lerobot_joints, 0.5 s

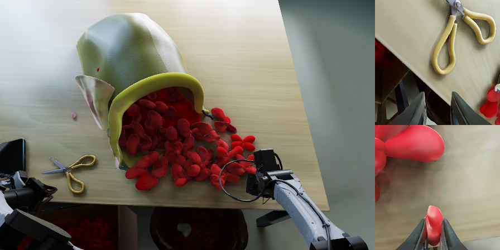R joints 8 89 50 -42 4 18, 282 -198 52, 18 -4 -98, -17 -98 1, 16. L joints 63 114 89 -70 25 8, 228 515 101, 35 -25 -90, 75 -51 43, 27. Camera 61 53 916, 48 1 -88, 3 -100 1
{"right_j1.pos": 8.5, "right_j2.pos": 88.9, "right_j3.pos": 50.3, "right_j4.pos": -41.8, "right_j5.pos": 3.8, "right_j6.pos": 18.2, "right_grip.pos": 16, "left_j1.pos": 62.5, "left_j2.pos": 114.0, "left_j3.pos": 89.5, "left_j4.pos": -69.7, "left_j5.pos": 25.1, "left_j6.pos": 8.0, "left_grip.pos": 27}

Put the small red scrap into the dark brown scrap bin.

{"right_j1.pos": 22.0, "right_j2.pos": 76.3, "right_j3.pos": 41.9, "right_j4.pos": -43.8, "right_j5.pos": 2.4, "right_j6.pos": 10.1, "right_grip.pos": 10, "left_j1.pos": 62.5, "left_j2.pos": 114.0, "left_j3.pos": 89.5, "left_j4.pos": -69.7, "left_j5.pos": 25.1, "left_j6.pos": 8.0, "left_grip.pos": 27}
